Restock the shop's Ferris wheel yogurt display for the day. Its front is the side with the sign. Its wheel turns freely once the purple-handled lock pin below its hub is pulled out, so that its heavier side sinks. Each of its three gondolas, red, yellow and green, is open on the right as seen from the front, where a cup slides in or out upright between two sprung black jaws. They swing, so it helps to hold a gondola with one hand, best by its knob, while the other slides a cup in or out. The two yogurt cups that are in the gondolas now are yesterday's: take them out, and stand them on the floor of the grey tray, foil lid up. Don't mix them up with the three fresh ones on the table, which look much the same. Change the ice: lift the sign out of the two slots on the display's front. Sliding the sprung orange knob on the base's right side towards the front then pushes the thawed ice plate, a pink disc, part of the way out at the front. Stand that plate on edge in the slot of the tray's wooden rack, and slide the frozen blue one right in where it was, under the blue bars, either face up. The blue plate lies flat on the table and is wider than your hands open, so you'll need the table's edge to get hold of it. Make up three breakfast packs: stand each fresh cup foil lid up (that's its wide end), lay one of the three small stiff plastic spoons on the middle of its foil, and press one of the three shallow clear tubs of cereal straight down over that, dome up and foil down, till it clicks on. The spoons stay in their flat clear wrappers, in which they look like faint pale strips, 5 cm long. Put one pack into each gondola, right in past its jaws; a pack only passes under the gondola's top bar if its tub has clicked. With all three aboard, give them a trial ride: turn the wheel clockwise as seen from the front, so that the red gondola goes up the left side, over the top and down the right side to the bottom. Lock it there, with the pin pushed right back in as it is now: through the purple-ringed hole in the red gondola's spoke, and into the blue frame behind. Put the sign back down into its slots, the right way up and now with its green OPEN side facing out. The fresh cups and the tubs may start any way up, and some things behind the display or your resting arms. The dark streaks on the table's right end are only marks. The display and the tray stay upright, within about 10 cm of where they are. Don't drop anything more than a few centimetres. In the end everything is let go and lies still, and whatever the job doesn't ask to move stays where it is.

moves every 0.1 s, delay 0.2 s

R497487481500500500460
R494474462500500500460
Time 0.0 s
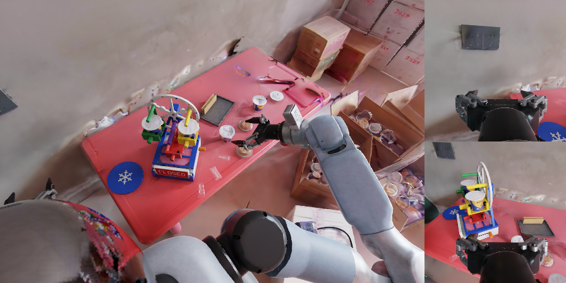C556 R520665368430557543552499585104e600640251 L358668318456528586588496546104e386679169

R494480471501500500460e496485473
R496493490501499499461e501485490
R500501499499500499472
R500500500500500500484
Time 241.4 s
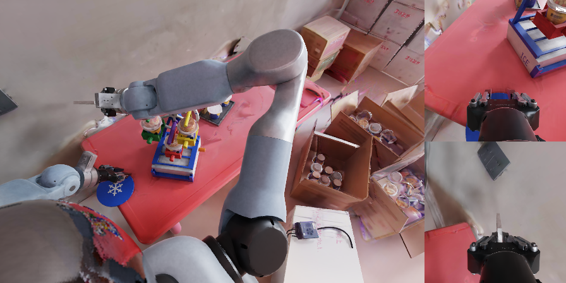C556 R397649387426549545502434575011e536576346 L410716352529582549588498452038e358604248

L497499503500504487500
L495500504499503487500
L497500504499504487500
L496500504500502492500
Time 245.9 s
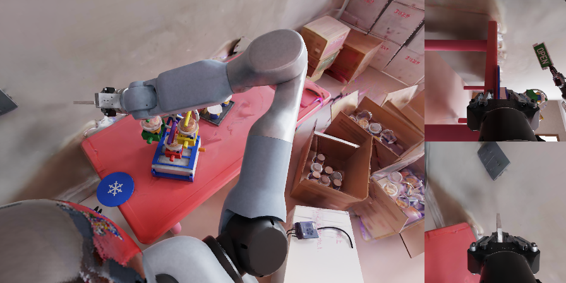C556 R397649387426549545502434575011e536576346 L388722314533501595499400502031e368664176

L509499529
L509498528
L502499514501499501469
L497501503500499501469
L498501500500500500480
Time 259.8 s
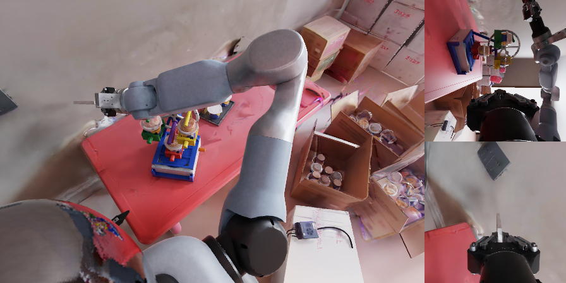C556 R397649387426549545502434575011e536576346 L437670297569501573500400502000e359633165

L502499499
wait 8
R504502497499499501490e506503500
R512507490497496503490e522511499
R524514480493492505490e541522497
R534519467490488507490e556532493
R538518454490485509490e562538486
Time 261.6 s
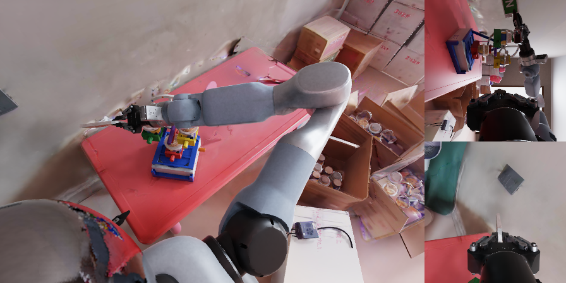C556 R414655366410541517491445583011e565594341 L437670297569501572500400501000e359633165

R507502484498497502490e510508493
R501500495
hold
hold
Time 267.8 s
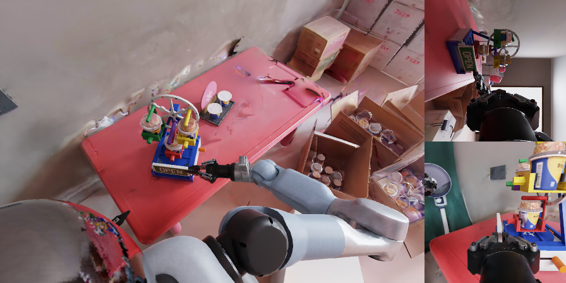C556 R472700347402518513514501599011e600646278 L437670297569501573500400502000e359633165

R503509499
R502509499
R502511499
R502511499
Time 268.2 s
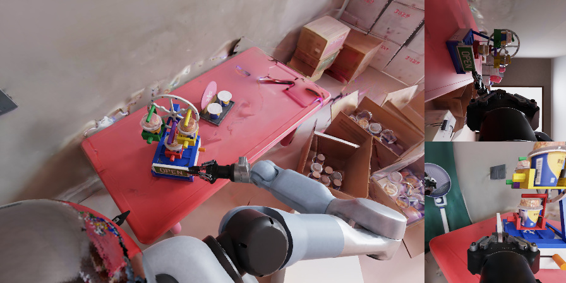C556 R472702347402518513514501599011e600647279 L437670297569501573500400502000e359633165

R502508499
R502506499
R502505499
R502505499
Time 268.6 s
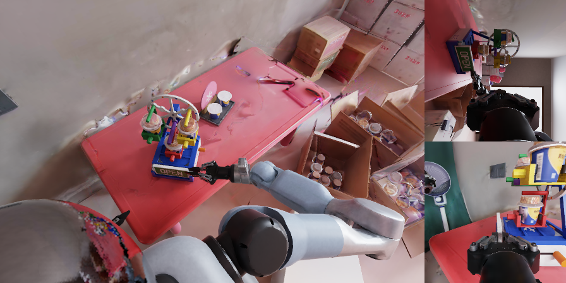C556 R472703347403518513514501599011e600647279 L437670297569501573500400502000e359633165

R502505499
R502505499
R502505499
R502505499
R502505499
R501506500 L500500500500500500540
R500508500 L500500500500500500540
R500506500 L500499500500500500540
R500503500 L500499500500500500540
R500502500500500500514 L500500500500500500540
R500501500500500500506 L500500500500500500539
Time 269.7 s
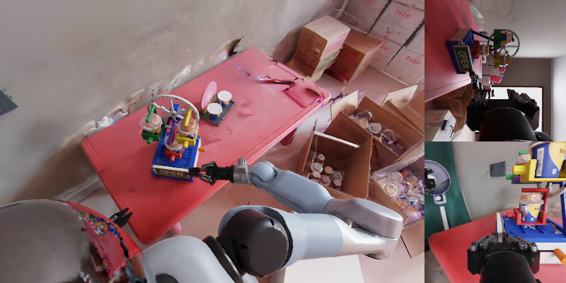C556 R472705347403519513514502599011e599648279 L437670297569501573500400502045e359633165

L500500500500500500523
L500500500500500500511
R505495501
R510492500
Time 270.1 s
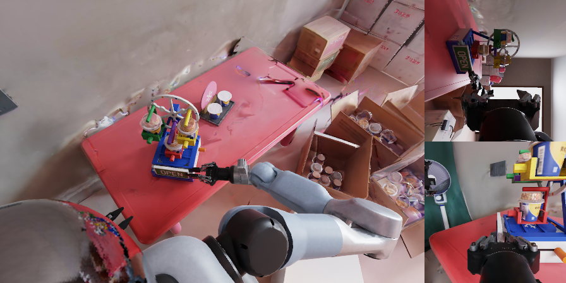C556 R472706347403519513514502599017e599648279 L437670297569501573500400502088e359633165

R511490498
R511490497
R511489498
R508492498
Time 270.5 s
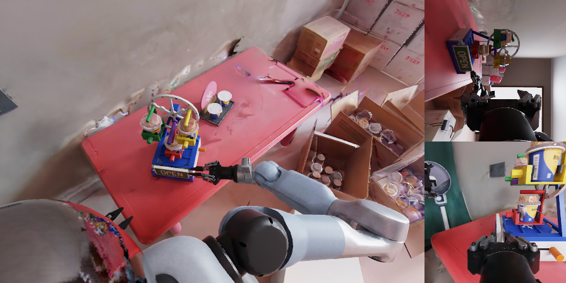C556 R476703347403519513514502599017e601645277 L437670297569501573500400502090e359633165

R506491496500500500540
R506489493500500500540
R507488492500500500540
R507489492500500500540
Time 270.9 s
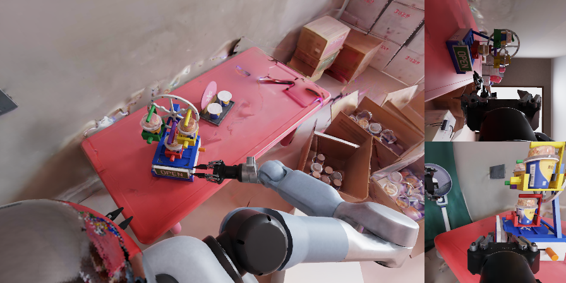C556 R479700346403519514514501599037e602642274 L437670297569501573500400502090e359633165

R507489492500500500532
R506489492499499500520
R505490493499499500507
R503493496
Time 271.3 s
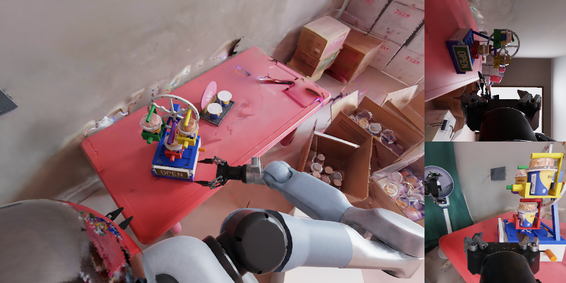C556 R483696343403519514514502599085e603639269 L437670297569501573500400502090e359633165

R503494496
R504493495
R504493495
R503493495
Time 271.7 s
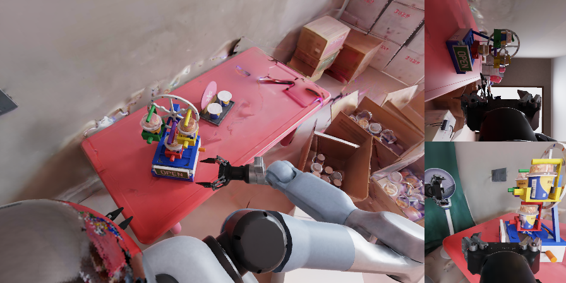C556 R484693341403519513514502599089e603637266 L437670297569501573500400502090e359633165

R503494496
R503494496
R503495496
R502495496
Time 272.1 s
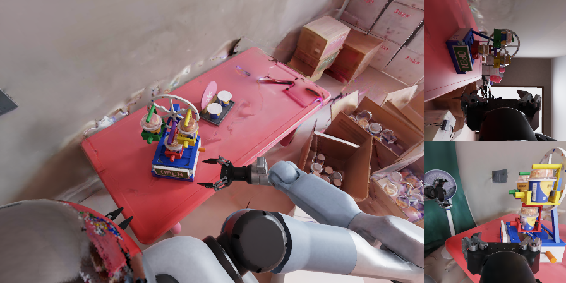C556 R486691340403519513514502599089e604635263 L437670297569501573500400502090e359633165

R502495497
R502495497
R502495497
R501495497
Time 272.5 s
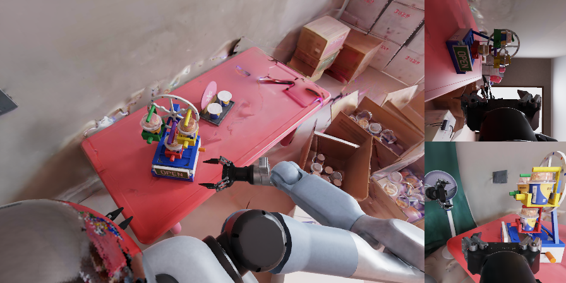C556 R487690339403519513514502599089e604634261 L437670297569501573500400502090e359633165

R501496497 Le498496503
R502496496 Le498496503
R502495497
R502495497
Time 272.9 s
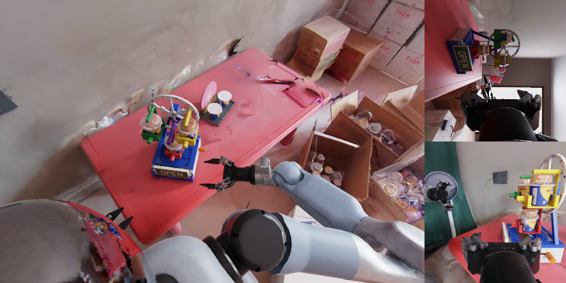C556 R488688338403520513514502599089e604633260 L437670297569501573500400502090e359633166

R501496497
R501497498
R500498499
hold
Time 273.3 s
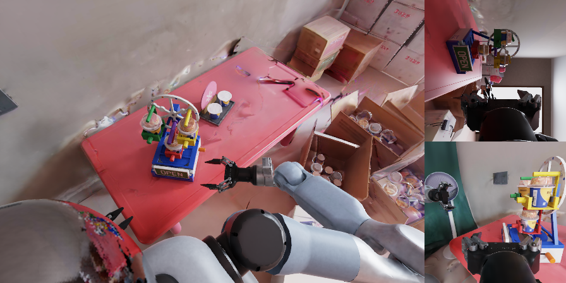C556 R489687337403519513514502599089e604632258 L437670297569501573500400502090e359632166

hold
hold
hold
hold
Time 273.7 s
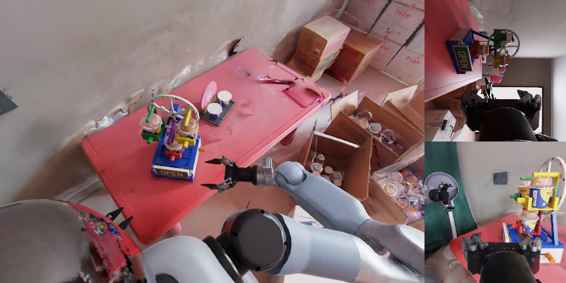C556 R489687337403519513514502599089e604632258 L437670297569501573500400502090e359632166

hold
hold
hold
hold
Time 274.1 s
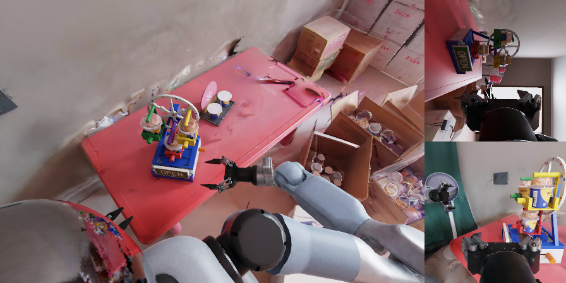C556 R489687337403519513514502599089e604632258 L437670297569501573500400502090e359632166

hold
hold
hold
hold
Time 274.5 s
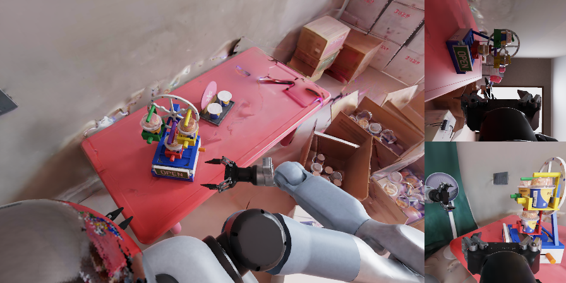C556 R489687337403519513514502599089e604632258 L437670297569501573500400502090e359632166

done
